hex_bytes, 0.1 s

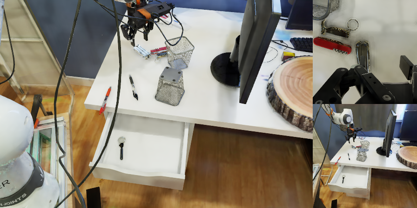R -70 640 870, 1 100 1, -81 1 -59, 59. Camera 745, 0 77 64, 100 0 0

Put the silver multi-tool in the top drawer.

7D37CF87C80F8017E74D9
